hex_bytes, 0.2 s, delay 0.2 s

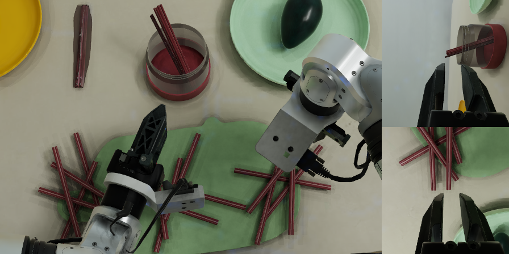R 133 776 291, -3 100 -3, -78 0 62, 18. L -50 740 297, 35 2 94, -1 100 -1, 20. Camera 833, -2 93 36, 100 2 0

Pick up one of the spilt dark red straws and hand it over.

7FD7FC891800800800CA8800800800800800800C3F
